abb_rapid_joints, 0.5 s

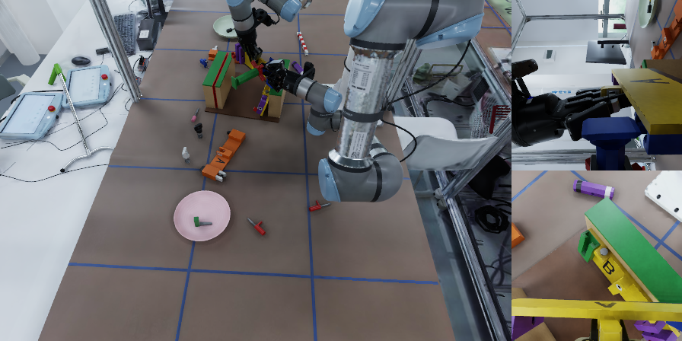R joints 35 -27 88 -128 118 196, 433 -15 226, -20 -17 -97, -64 77 0, 21. L joints -6 -113 -93 -195 -39 85, 392 89 262, 82 -58 -1, 0 1 -100, 26. Camera 377 1112 1026, 3 -58 -82, -100 -4 0
T_ROB_R: MoveAbsJ [35.2,-26.6,88.0,-128.3,118.3,195.6], vmax, fine, tool0;
T_ROB_R: g_MoveTo 21.3;
T_ROB_L: MoveAbsJ [-6.2,-112.9,-93.1,-194.8,-39.1,84.8], vmax, fine, tool0;
T_ROB_L: g_MoveTo 25.8;

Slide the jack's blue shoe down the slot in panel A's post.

T_ROB_R: g_MoveTo 0.2;
T_ROB_L: MoveAbsJ [-6.3,-113.1,-92.0,-195.3,-39.2,84.8], vmax, fine, tool0;
T_ROB_L: g_MoveTo 0.4;
